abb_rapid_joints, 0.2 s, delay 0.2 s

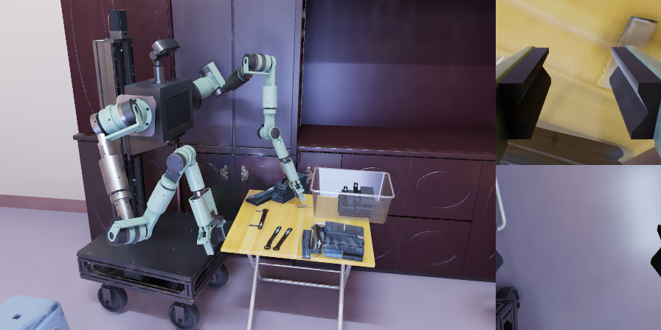R joints 116 -71 -63 -119 27 134 7, 407 -461 150, 28 1 -96, -2 -100 -1, 75. L joints -34 103 -119 105 88 28 21, 532 206 74, 35 14 -92, -56 83 -9, 34. Camera 932 -1619 905, -32 88 -34, 94 34 0
T_ROB_R: MoveAbsJ [115.7,-71.2,-63.3,-119.2,26.8,134.1,6.8], vmax, fine, tool0;
T_ROB_R: g_MoveTo 75.4;
T_ROB_L: MoveAbsJ [-34.5,103.2,-119.0,105.2,88.0,27.9,21.0], vmax, fine, tool0;
T_ROB_L: g_MoveTo 34.4;

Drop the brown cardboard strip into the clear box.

T_ROB_L: MoveAbsJ [-29.5,100.2,-107.7,103.6,97.9,17.4,31.9], vmax, fine, tool0;
T_ROB_L: g_MoveTo 35.8;
